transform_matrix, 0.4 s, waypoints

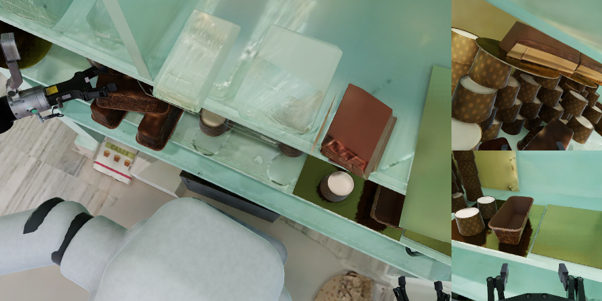R 217 -413 84, 91 33 -25, 34 -94 0, 70. L 308 423 127, 78 -61 -17, -49 -75 44, 70. Camera 91 -7 929, 23 12 -97, 46 -89 0
right matrix: 0.241 0.336 0.910 0.217 0.082 -0.942 0.326 -0.413 0.967 -0.004 -0.255 0.084; gripper: 0.070
left matrix: 0.394 -0.493 0.776 0.308 0.261 -0.749 -0.609 0.423 0.881 0.442 -0.166 0.127; gripper: 0.070

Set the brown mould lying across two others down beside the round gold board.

right matrix: 0.241 0.337 0.910 0.217 0.082 -0.942 0.327 -0.413 0.967 -0.004 -0.255 0.084; gripper: 0.071
left matrix: 0.360 -0.627 0.691 0.286 0.137 -0.696 -0.704 0.405 0.923 0.348 -0.164 0.123; gripper: 0.071
